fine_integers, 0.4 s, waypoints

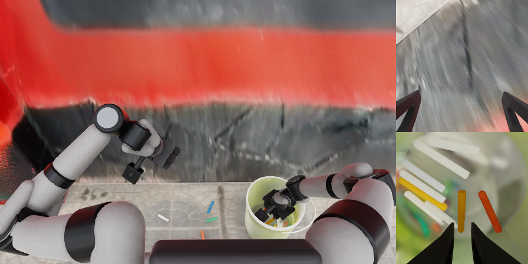R 357 -253 56, -3 0 -100, 82 58 -2, 19. L 408 156 413, 57 0 -82, 47 82 33, 89. Camera -88 43 1050, 66 -1 -75, -1 -100 0
35723,-25286,5566,-14358,-27672,218,1890,40826,15626,41273,7615,24363,2433,8882

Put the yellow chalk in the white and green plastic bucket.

36347,-25276,15893,-14576,-27629,307,2250,40826,15626,41273,7615,24363,2433,8879
